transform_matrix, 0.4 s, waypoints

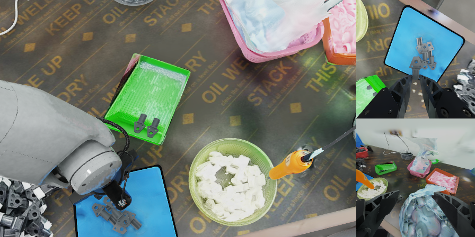R 257 -508 298, 71 40 -58, 51 -86 3, 79. L 243 107 82, -1 0 -100, -55 84 1, 15. Camera 92 -20 824, 37 -3 -93, -9 -100 0
right matrix: 0.483 0.510 0.711 0.257 0.315 -0.859 0.403 -0.508 0.817 0.029 -0.576 0.298; gripper: 0.079
left matrix: -0.837 -0.547 -0.006 0.243 -0.547 0.837 0.002 0.107 0.004 0.005 -1.000 0.082; gripper: 0.015

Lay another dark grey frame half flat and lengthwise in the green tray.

left matrix: -0.982 -0.191 -0.002 0.322 -0.191 0.982 0.000 0.090 0.002 0.001 -1.000 0.102; gripper: 0.000
